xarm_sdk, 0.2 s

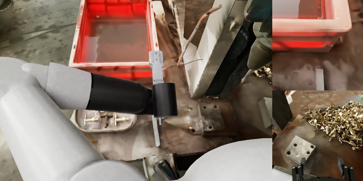R 247 -450 225, 76 27 -59, 33 -94 -1, 69. L 369 128 14, 44 2 -90, 6 -100 0, 16. Camera 2 201 705, 53 -2 -85, -2 -100 1
right.set_servo_cartesian([247.4, -450.4, 224.8, -178.7, -53.8, 18.0])
right.set_gripper_position(850)
left.set_servo_cartesian([369.5, 128.0, 13.5, -180.0, -26.2, 3.2])
left.set_gripper_position(192)

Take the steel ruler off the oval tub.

left.set_servo_cartesian([369.9, 127.0, 13.5, -180.0, -26.2, 3.1])
left.set_gripper_position(351)
